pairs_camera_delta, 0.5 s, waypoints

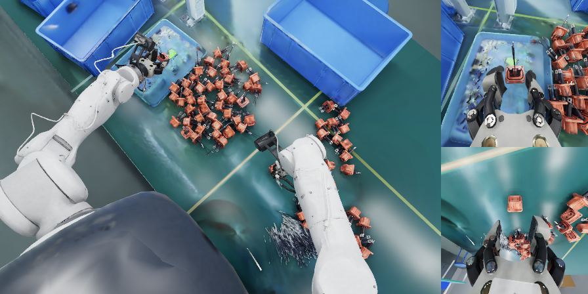R 207 79 960, -2 22 98, 84 -52 14, 59. L -227 -342 1089, 49 -58 65, 83 53 -15, 42. Camera 1034, 0 -25 -97

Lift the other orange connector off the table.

R: position x=-3 y=+4 z=+26 rotation rx=+0.0 ry=-0.1 rz=+0.1 grip=+1 | L: position x=+1 y=+6 z=+23 rotation rx=+0.1 ry=+0.1 rz=+0.1 grip=-42
